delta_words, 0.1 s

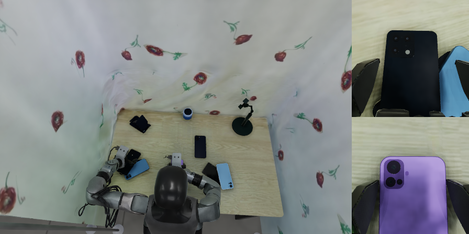R 24 1191 343, 6 84 55, 100 -2 -8, 71. L -243 1156 375, 39 75 53, 88 -14 -45, 81. Camera 1206, 1 87 48, 100 -1 0

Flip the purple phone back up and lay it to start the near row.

R left 4 down 1 tipaway 1 ccw 1 close 41 L left 4 down 1 tipleft 1 open 1
